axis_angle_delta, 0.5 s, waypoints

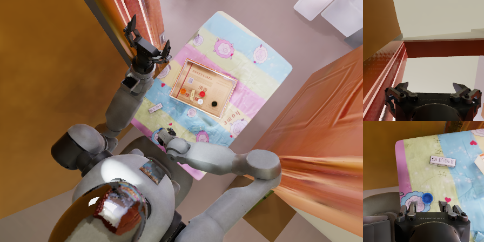R 199 104 44, 7 40 -91, 98 -17 0, 49. L 376 234 747, 30 -7 95, 8 -99 -10, 102. Camera 200 -11 1329, 8 6 -99, 65 -76 1

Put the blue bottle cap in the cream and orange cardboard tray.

right position: 0.2 1.2 -2.8; rotation: -0.88 0.47 0.08 0.2; gripper: 0.7
left position: 0.0 0.0 0.0; rotation: 0.69 -0.56 -0.46 0.1
